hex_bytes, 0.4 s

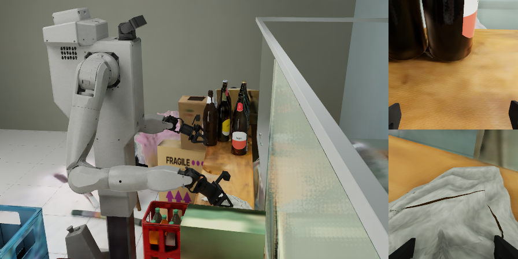R 141 842 1421, 76 62 18, 23 0 -97, 61. L 67 781 2003, 92 38 -8, -8 0 -100, 89. Camera 867, 0 34 94, 100 0 0

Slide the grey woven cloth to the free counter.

7DC8C77C97E081A82052980080080080080080002F
